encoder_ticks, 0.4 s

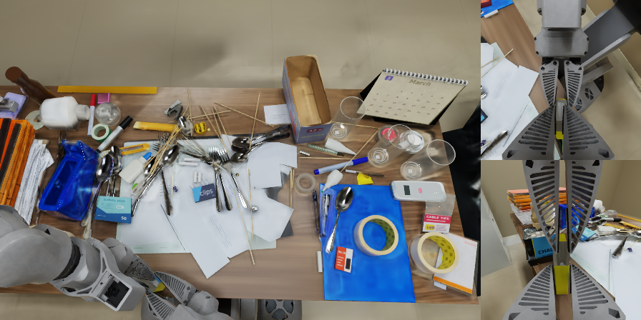R joints -95 -36 -36 -128 14 -33 15, 381 125 48, 44 77 -47, 86 -50 0, 30. L joints -12 62 112 -122 -18 24 -65, 387 130 108, -13 -22 -97, -87 49 0, 13. Camera 404 -78 812, 34 2 -94, 3 -100 -1
965,1638,1643,592,2212,1674,2215,30,1914,2748,3321,659,1841,2322,1310,13

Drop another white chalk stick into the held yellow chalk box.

965,1638,1643,592,2212,1674,2215,28,1914,2748,3322,656,1840,2324,1310,15
